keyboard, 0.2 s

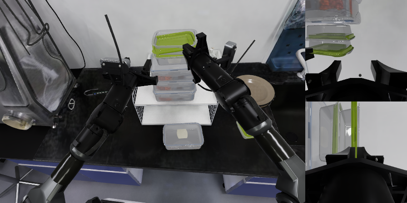R 70 323 452, -38 1 93, -1 -100 1, 3. L -92 322 410, 28 4 96, -96 -1 28, 61. Camera 813, -10 79 61, 99 13 0

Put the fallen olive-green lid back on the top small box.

R> a1 s1 z15 L> f1 x1
